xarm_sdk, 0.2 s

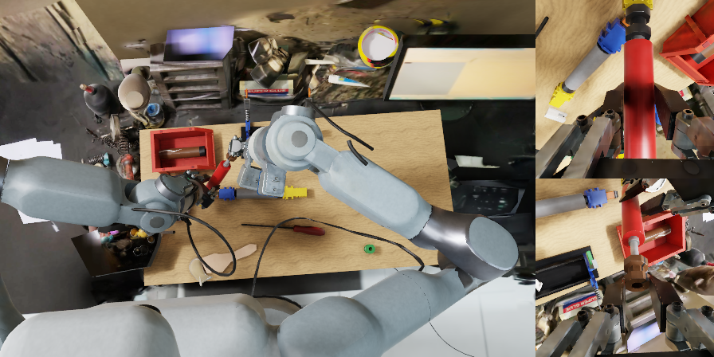R 380 -104 396, 18 39 -90, 15 90 42, 22. L 330 -43 282, 26 -29 -92, 77 64 1, 26. Camera 145 -157 1460, 16 -1 -99, -7 -100 0
right.set_servo_cartesian([379.6, -104.3, 395.7, 155.3, 6.2, 168.0])
right.set_gripper_position(187)
left.set_servo_cartesian([330.4, -43.5, 282.4, 179.2, 23.0, 129.6])
left.set_gripper_position(217)

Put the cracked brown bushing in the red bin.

right.set_servo_cartesian([395.1, -115.3, 420.7, 155.7, 5.6, 167.6])
right.set_gripper_position(0)
left.set_servo_cartesian([331.8, -43.6, 282.5, 179.1, 23.0, 129.6])
left.set_gripper_position(2)
